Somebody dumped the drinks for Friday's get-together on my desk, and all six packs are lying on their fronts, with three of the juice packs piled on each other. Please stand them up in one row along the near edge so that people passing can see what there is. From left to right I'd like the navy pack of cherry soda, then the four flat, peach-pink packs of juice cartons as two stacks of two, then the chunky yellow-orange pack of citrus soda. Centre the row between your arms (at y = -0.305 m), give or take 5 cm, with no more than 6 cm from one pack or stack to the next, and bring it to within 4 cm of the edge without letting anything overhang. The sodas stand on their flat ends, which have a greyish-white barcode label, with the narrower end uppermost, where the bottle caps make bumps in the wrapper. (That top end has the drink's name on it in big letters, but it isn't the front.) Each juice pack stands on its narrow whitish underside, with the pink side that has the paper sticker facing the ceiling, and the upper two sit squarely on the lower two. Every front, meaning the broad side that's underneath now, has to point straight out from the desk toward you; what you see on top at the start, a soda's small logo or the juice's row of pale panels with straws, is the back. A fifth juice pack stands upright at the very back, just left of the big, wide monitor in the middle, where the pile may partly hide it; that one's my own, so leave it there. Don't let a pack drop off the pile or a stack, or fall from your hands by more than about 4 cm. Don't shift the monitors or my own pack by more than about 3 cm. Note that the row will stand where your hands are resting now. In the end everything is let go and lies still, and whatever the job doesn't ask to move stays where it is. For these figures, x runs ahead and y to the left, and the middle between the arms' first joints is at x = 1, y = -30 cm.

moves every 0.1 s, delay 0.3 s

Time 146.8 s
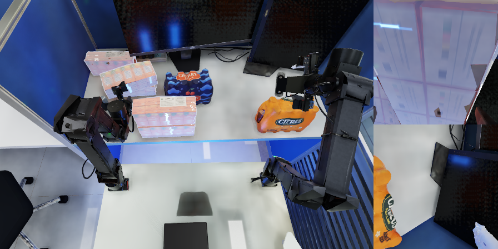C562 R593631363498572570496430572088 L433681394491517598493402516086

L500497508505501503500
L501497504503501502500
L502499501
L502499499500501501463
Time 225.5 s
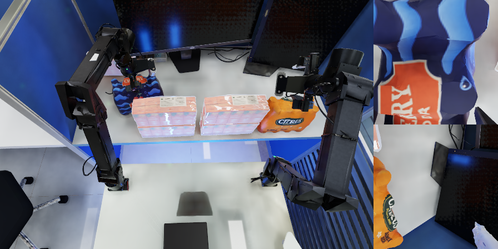C562 R593631363498572570498430572087 L448669390509599512526509404085

L470501482493499512500
L484501486495501508500
L494500490496502504505
L497500490496502502500
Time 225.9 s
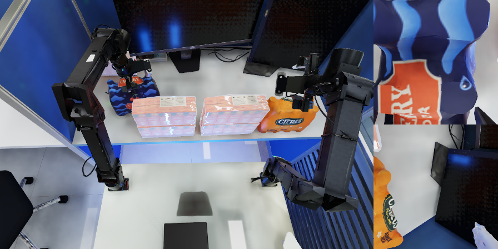C562 R593631363498572570498430572087 L444669389507599512526510404084

L500500491497503501500
L499500491497503501500
L498500491497502501500
L497500491497502501500
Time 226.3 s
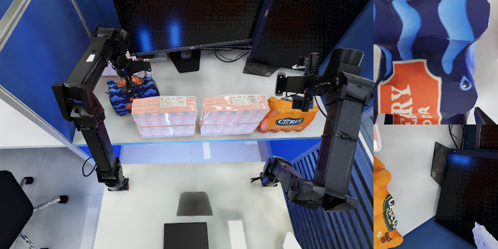C562 R593631363498572570498430572087 L444669389507599512526509404084

L497500491497502501500
L497500491497502501500
L498500491497502502500
L498500491497502502500
L497500492497502502500
L497500492497502502500
L497500494498502502500
L497500494498501502500
L497500495
